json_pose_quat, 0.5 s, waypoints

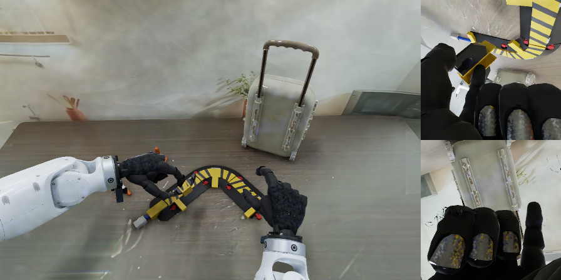R 408 -112 170, 70 66 -27, -71 61 -36, 42, tips -2 -134 202, 1 -182 195, 3 -134 103, 12 -132 88, 23 -131 82. L 411 101 138, -51 -60 -61, 82 -56 -14, 31, tips -34 141 187, -32 177 183, -32 128 99, -19 132 92, -5 139 85. Camera 79 -11 700, 67 2 -74, 0 -100 -2
{"right": {"position": [0.408, -0.112, 0.170], "rotation": [0.593, -0.429, 0.672, 0.111], "gripper": 0.042, "thumb": [-0.002, -0.134, 0.202], "index": [0.001, -0.182, 0.195], "middle": [0.003, -0.134, 0.103], "ring": [0.012, -0.132, 0.088], "little": [0.023, -0.131, 0.082]}, "left": {"position": [0.411, 0.101, 0.138], "rotation": [0.149, 0.778, 0.447, -0.416], "gripper": 0.031, "thumb": [-0.034, 0.141, 0.187], "index": [-0.032, 0.177, 0.183], "middle": [-0.032, 0.128, 0.099], "ring": [-0.019, 0.132, 0.092], "little": [-0.005, 0.139, 0.085]}}

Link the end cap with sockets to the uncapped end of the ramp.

{"right": {"position": [0.408, -0.122, 0.172], "rotation": [0.604, -0.407, 0.678, 0.105], "gripper": 0.044}, "left": {"position": [0.428, 0.019, 0.159], "rotation": [0.172, 0.680, 0.455, -0.549], "gripper": 0.000}}
